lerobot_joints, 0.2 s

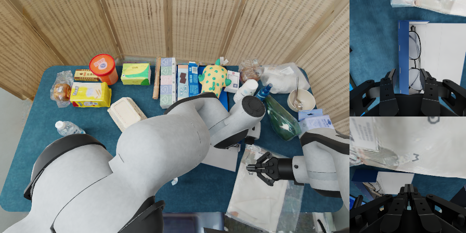R joints 20 16 -44 -145 58 116 -26, 368 -282 70, -1 69 -72, -100 -1 0, 1. L joints -27 35 -15 -106 14 139 1, 483 -163 52, 0 2 -100, -99 11 1, 40. Camera 242 10 845, 36 5 -93, 15 -99 0
{"right_j1.pos": 19.6, "right_j2.pos": 16.1, "right_j3.pos": -43.6, "right_j4.pos": -145.1, "right_j5.pos": 57.8, "right_j6.pos": 115.6, "right_j7.pos": -26.1, "right_grip.pos": 2, "left_j1.pos": -26.7, "left_j2.pos": 35.4, "left_j3.pos": -14.9, "left_j4.pos": -106.3, "left_j5.pos": 14.3, "left_j6.pos": 138.9, "left_j7.pos": 1.2, "left_grip.pos": 48}

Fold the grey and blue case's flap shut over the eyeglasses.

{"right_j1.pos": 19.6, "right_j2.pos": 16.1, "right_j3.pos": -43.6, "right_j4.pos": -145.1, "right_j5.pos": 57.8, "right_j6.pos": 115.6, "right_j7.pos": -26.1, "right_grip.pos": 0, "left_j1.pos": -26.5, "left_j2.pos": 37.9, "left_j3.pos": -15.3, "left_j4.pos": -103.5, "left_j5.pos": 13.9, "left_j6.pos": 139.5, "left_j7.pos": 2.5, "left_grip.pos": 48}
